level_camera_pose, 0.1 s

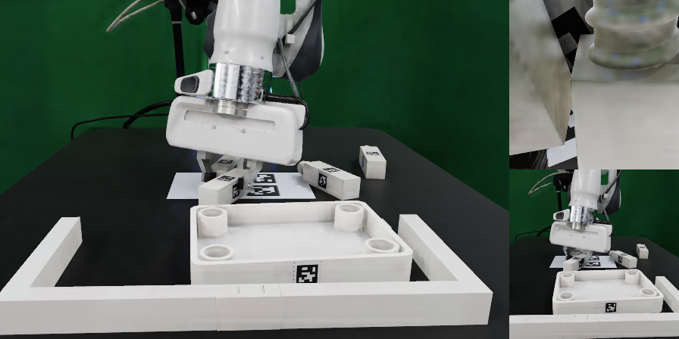R -36 207 655, -12 98 -19, 89 2 -45, 44. Camera 232, 0 28 96, 100 -1 0
R491552414488598481589502455044

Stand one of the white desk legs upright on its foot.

R492553414490598481589500455044
